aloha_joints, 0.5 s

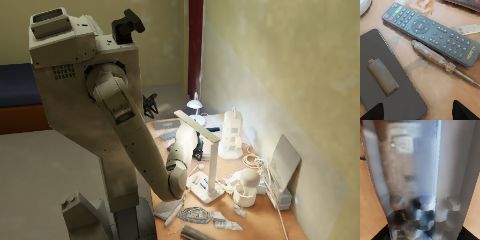R joints -19 -27 56 102 74 4 88, 442 -43 13, 21 -12 -97, 51 86 0, 46. L joints -6 95 -53 -127 54 -2 -6, 304 308 110, 50 -49 -72, -71 -71 -1, 57. Camera -140 -1201 1141, 31 77 -56, 93 -37 0
[-0.106, 1.663, -0.926, -2.214, 0.950, -0.032, -0.105, 0.63, -0.332, -0.469, 0.985, 1.774, 1.288, 0.067, 1.544, 0.51]

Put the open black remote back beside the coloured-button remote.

[-0.106, 1.663, -0.926, -2.214, 0.950, -0.032, -0.105, 0.64, -0.312, -0.459, 0.949, 1.772, 1.307, 0.098, 1.551, 0.38]
